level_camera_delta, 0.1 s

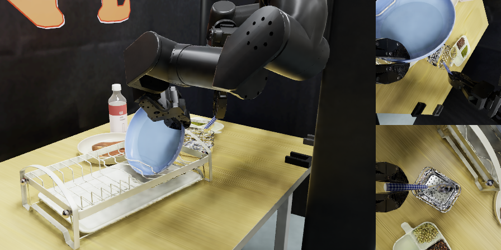R 99 386 1192, -6 100 -1, -19 0 98, 14. L -15 339 966, 30 62 73, 94 -31 -13, 7. Camera 522, 0 34 94, 100 0 0

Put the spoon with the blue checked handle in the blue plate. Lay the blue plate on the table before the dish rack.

R503495500500500500486 L496497497504500497493
